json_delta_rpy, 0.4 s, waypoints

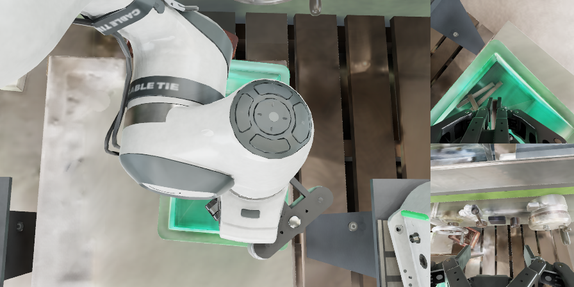R 346 -493 467, 49 2 -87, -4 -100 -4, 89. L 43 -85 127, -12 -5 -99, -62 78 4, 12. Camera 1 -7 809, 18 -5 -98, 0 -100 5

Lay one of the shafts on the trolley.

{"left": {"position": {"x": -73.4, "y": -2.3, "z": 63.5}, "rotation": {"roll": -3.0, "pitch": -7.8, "yaw": 21.8}, "grip": 0.00}}
